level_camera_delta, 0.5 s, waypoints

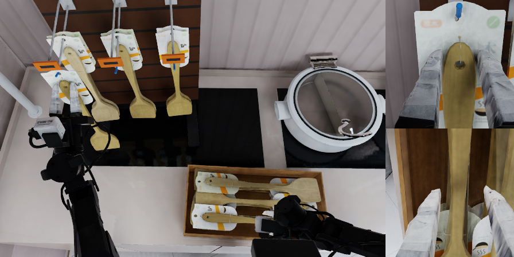R 225 944 116, -41 88 23, 9 -21 97, 41. L -287 553 352, -8 -40 91, 100 0 9, 31. Camera 1042, 0 91 42, 100 0 0

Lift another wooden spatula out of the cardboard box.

R499528504499500499486 L493503564510501501511
